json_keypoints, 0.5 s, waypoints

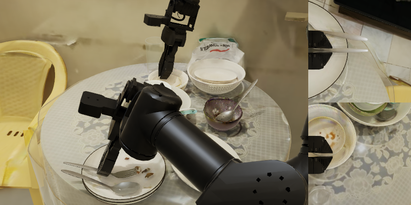R 536 -171 46, 15 24 -96, 77 -64 -4, 7. L 453 325 43, 36 18 -92, 45 -89 1, 9. Camera 55 805 630, 40 -74 -54, -89 -46 -1
{"right": {"points": [517.5, -199.7, 160.6, 525.1, -162.4, 46.0, 546.0, -179.7, 45.0]}, "left": {"points": [409.9, 303.6, 153.1, 459.5, 311.8, 43.2, 446.6, 337.3, 43.0]}}

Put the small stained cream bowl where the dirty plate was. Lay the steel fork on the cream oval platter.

{"right": {"points": [515.2, -201.1, 215.5, 525.6, -166.1, 100.8, 541.0, -178.8, 100.1]}, "left": {"points": [409.2, 303.0, 184.2, 455.5, 315.6, 73.8, 446.5, 333.4, 73.8]}}
